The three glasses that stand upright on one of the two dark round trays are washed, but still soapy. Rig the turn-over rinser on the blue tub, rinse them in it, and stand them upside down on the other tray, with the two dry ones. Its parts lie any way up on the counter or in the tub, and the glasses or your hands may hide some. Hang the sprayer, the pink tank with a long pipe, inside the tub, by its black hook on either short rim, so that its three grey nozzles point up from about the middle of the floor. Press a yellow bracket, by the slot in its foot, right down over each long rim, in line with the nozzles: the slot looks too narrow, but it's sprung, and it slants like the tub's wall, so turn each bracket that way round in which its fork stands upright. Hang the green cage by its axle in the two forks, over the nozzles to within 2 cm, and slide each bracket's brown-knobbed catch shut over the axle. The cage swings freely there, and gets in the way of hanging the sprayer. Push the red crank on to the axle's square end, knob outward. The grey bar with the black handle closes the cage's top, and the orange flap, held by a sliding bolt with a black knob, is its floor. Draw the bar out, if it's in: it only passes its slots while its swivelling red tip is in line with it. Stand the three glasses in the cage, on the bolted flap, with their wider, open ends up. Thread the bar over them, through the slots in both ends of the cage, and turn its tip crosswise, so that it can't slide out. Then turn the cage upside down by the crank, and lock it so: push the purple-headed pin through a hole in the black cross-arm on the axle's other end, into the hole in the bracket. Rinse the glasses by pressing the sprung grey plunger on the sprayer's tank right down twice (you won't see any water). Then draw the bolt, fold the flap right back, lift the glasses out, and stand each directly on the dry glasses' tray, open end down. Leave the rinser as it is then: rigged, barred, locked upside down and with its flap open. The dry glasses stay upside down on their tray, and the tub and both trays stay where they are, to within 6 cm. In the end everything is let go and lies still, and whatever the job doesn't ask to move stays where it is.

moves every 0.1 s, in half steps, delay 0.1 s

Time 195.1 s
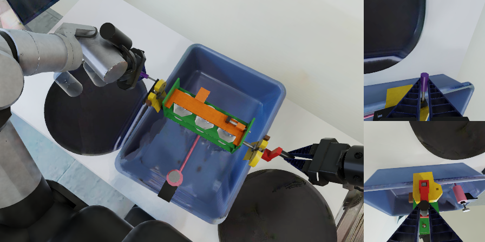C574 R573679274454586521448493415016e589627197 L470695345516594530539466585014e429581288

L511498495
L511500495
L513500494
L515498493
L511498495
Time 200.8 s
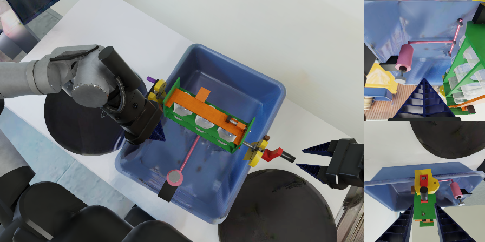C574 R578669271454586521449493414039e588623198 L490681284537588472555504584000e397621297

L526502416510544508500e593532544
L518502430515540509500e591518534
L512502443516536511500e591506526
L509502457517532508500e580500517
L506504471516524507500e563496511
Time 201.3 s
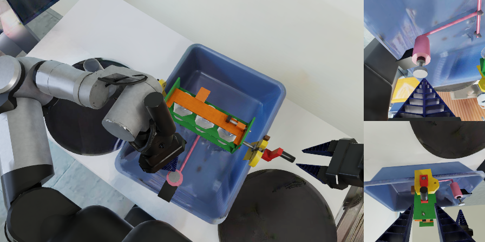C574 R578669271454586521449493414039e588623198 L496682265518594471581502559000e419628307

L503502482512516504500e545494505
L499500491508510502500e525496503
Le510498501
hold
hold
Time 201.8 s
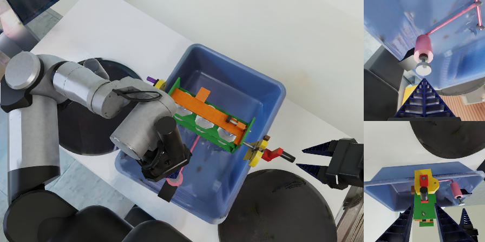C574 R578669271454586521449493414039e588623198 L496682262513596477587500550000e428628308

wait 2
L500506500
L500510500
L499510498
L499510498
L499512498
L499512498
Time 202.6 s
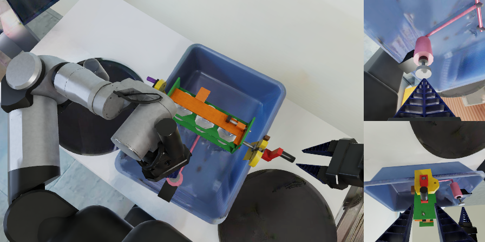C574 R578669271454586521449493414039e588623198 L496685262513597478587500550000e428629308

L499510498
L499510498
L499510498
L501510497
L501510497
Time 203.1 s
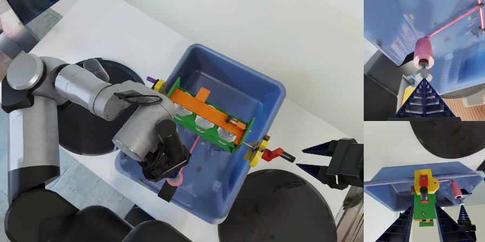C574 R578669271454586521449493414039e588623198 L496687262513597478587500550000e428630308

L498510497
L498512497
L499512498
L499512498
L499512498
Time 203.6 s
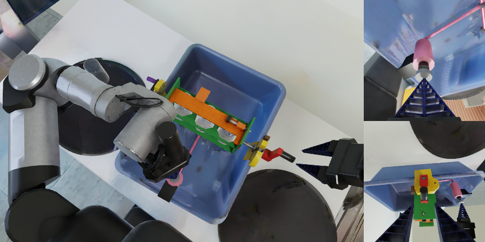C574 R578669271454586521449493414039e588623198 L496689262513597478587500550000e428631308

L499512498
L499510498
L499510498
L499510498
L499508498
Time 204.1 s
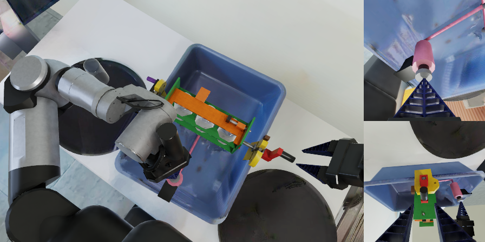C574 R578669271454586521449493414039e588623198 L496692262513597478587500550000e427632308

L499510498
L499512498
L500500500
L500500500
hold
